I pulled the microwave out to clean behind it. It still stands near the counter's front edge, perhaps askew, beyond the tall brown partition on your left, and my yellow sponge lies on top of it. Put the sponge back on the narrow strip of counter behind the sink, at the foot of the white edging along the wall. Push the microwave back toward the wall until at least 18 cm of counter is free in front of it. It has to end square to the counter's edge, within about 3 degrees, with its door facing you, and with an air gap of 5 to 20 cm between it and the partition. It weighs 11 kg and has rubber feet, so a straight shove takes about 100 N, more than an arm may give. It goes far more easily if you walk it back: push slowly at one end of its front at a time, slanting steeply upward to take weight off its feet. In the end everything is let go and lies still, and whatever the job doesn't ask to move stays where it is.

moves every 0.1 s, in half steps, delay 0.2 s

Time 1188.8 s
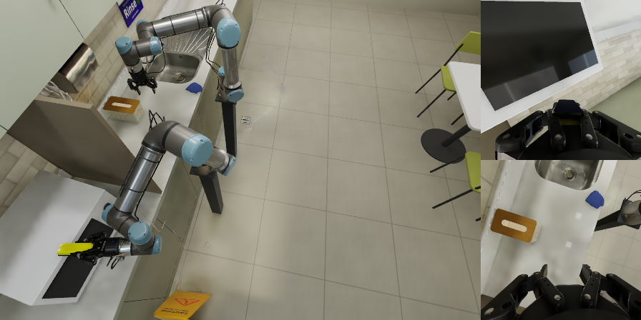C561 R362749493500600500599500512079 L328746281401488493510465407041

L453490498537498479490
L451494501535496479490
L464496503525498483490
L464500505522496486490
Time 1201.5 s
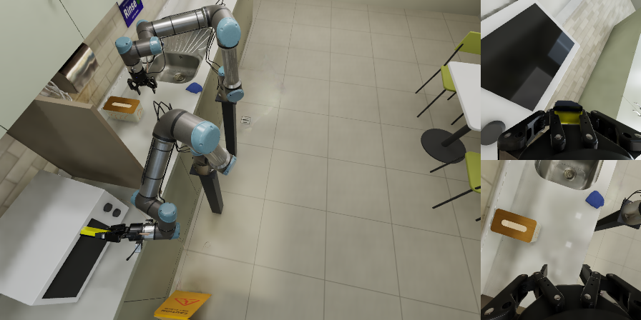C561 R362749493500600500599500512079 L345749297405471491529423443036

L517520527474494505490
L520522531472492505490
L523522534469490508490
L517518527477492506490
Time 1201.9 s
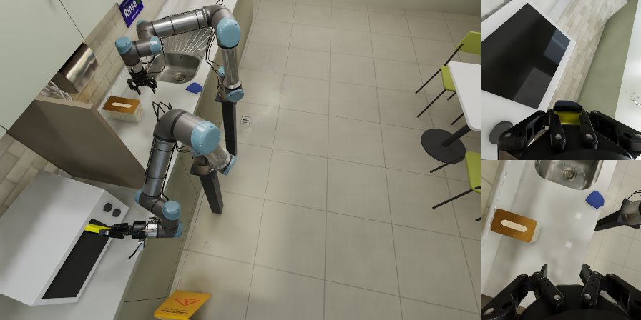C561 R362749493500600500599500512079 L347751301406467492533418453036

L518518529477492506490
L520518531477492506490
L521520535474490505490
L523520536472490505490
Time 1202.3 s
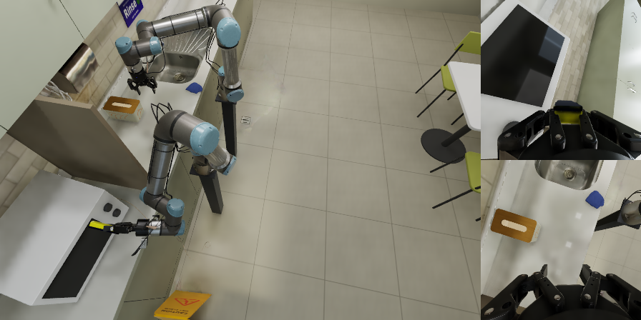C561 R362749493500600500599500512079 L350753304407464492537414464036

L518516529478492504490
L520516529478492504490
L520516531481490506490
L522518533479490506490
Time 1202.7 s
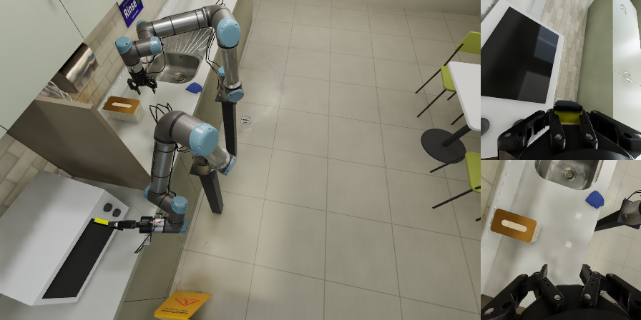C561 R362749493500600500599500512079 L352755308408461493540412475036

L523520536479490506490
L518516529484492503490
L518516529486492503490
L520516531486492503490
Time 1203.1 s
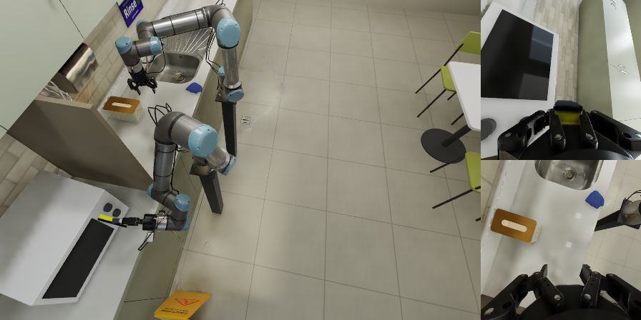C561 R362749493500600500599500512079 L355756312410458493543411484036

L520518533486490503490
L523520536486490503490
L518516529490492502490
L518516529492494501490
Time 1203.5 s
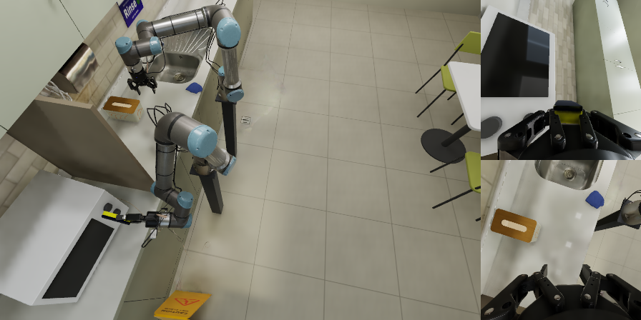C561 R362749493500600500599500512079 L357758316410456493544411491036

L516518532494494499490
L517520536494496499490
L515520540494496499490
L512516532
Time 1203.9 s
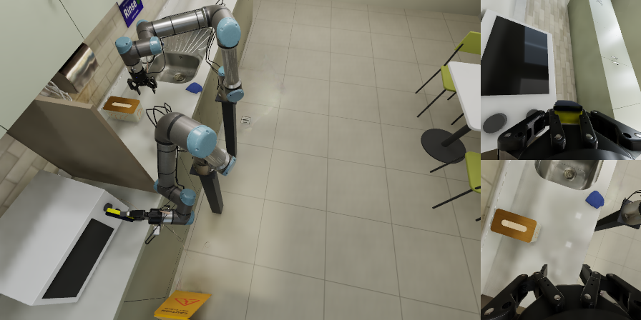C561 R362749493500600500599500512079 L359759320411456492545411496036

L512514532
L510516535496496501490
L511516539
L510518543
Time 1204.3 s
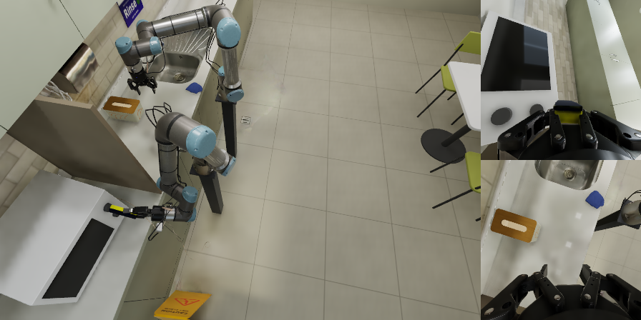C561 R362749493500600500599500512079 L361761324411456492545411499036

L508518545496496501490
L506516546
L505514536
L496510531496496501490
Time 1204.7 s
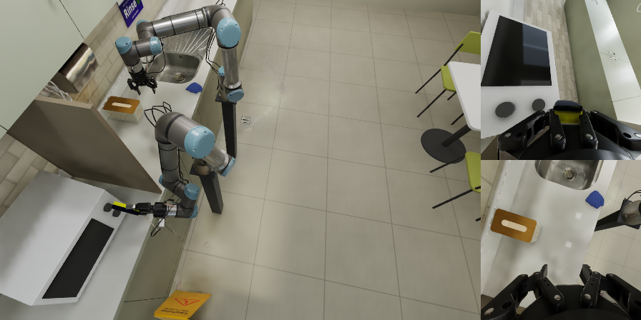C561 R362749493500600500599500512079 L362763329411455491545411501036

L489506528494496501490
L486504523494496501490
L481504520
L479506516
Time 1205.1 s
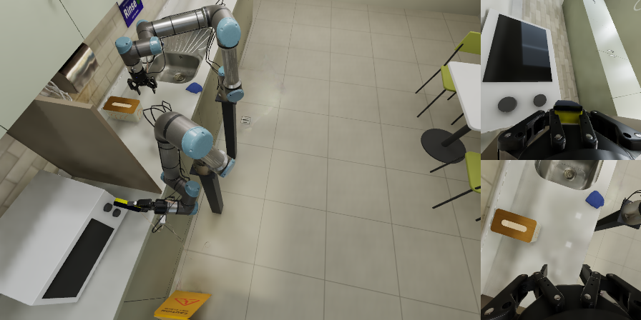C561 R362749493500600500599500512079 L362764333411454491545411503036

L476506515
L479506510
L479508510
L481508508
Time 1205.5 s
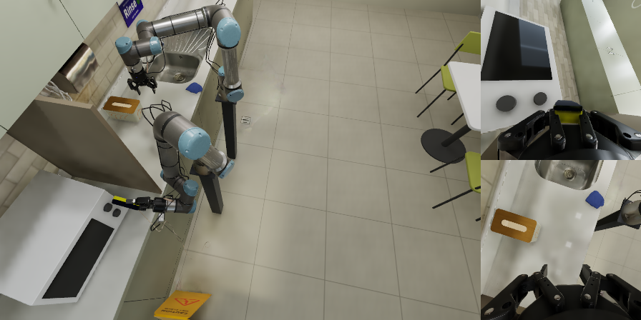C561 R362749493500600500599500512079 L359764335412454491546411505036

L483510507
L483510507
L485510507
L487508506
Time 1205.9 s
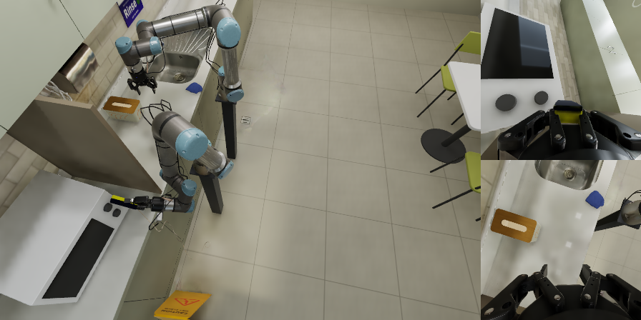C561 R362749493500600500599500512079 L357765336412454491546411506036

L489508506
L491508504
L491508504
L491508504
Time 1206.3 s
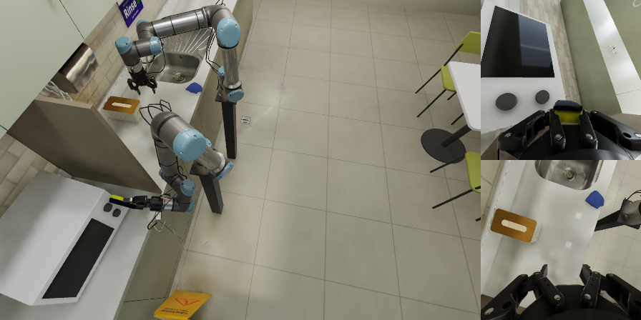C561 R362749493500600500599500512079 L355765337412454491546411506036

L491508504
L492508503
L492508503
L492508503
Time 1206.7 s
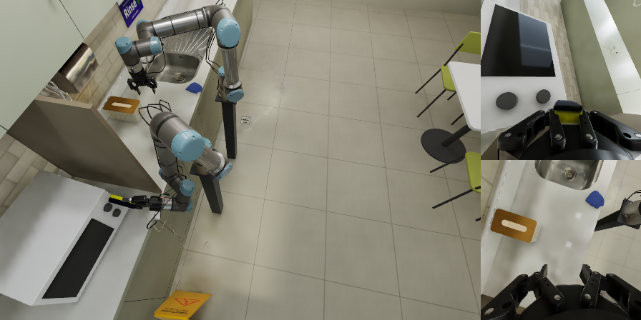C561 R362749493500600500599500512079 L354766337412454491546411506036

L492508503
L492506503
L494506503
L494506503
